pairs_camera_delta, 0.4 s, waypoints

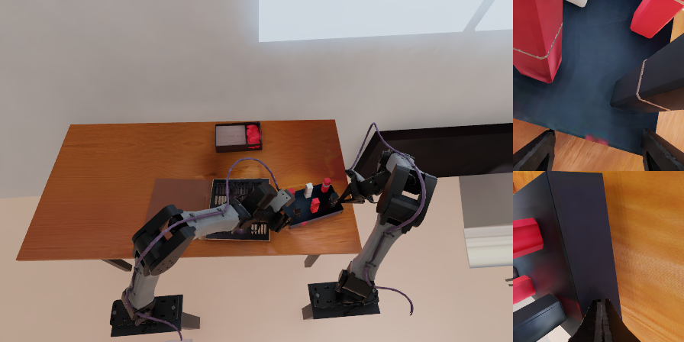R 309 104 1011, -67 46 58, 73 31 61, 0. L 98 156 980, 68 19 71, 53 54 -66, 57. Camera 986, -1 -51 -86

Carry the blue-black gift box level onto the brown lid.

R: position x=-74 y=-9 z=-27 rotation rx=-3.0 ry=-3.3 rz=+7.8 | L: position x=-14 y=-25 z=-57 rotation rx=+6.7 ry=+11.0 rz=+3.1 grip=-1
